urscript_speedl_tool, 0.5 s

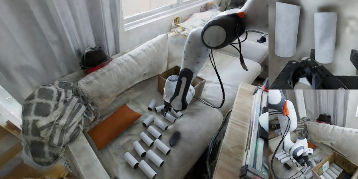R 203 848 590, 0 100 -2, -71 -1 -70, 66. Camera 1071, -4 70 71, 100 6 0

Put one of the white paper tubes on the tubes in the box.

speedl(in_tool([0.001, -0.001, -0.002, 0.00, 0.00, -0.01]), a=5)
rq_move(63)
